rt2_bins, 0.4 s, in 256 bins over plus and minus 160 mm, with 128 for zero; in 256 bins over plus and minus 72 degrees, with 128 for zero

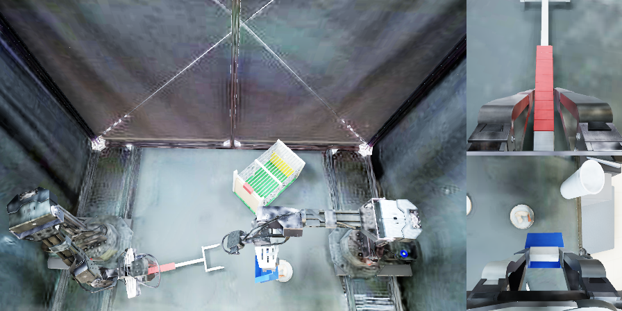R -66 -125 215, -38 -20 -90, -92 6 38, 38. L -86 262 36, 17 -69 -70, -97 -23 0, 20. Camera -175 7 1144, 44 -1 -90, 2 -100 2

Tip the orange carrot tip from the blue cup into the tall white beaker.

0 161 159 117 173 101 135 141 128 128 128 128 128 128 255
